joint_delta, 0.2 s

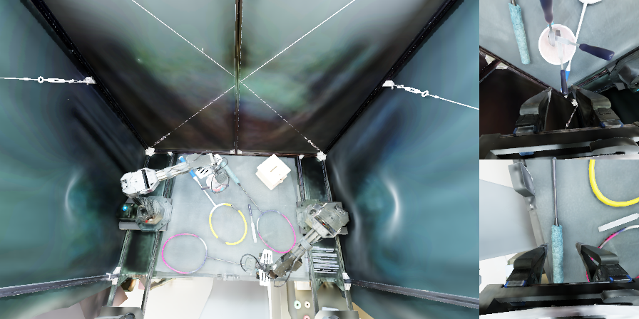R joints 45 14 19 -22 48 69, -259 -136 65, 6 31 -95, 99 -17 0, 57. L joints 25 8 -2 14 90 66, 213 156 216, 17 19 -97, -74 67 0, 38. Camera -234 -14 1242, 45 -1 -89, 2 -100 2

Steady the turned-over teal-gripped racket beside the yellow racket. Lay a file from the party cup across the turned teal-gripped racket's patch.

R507539488487480530501 L508495548500463475501
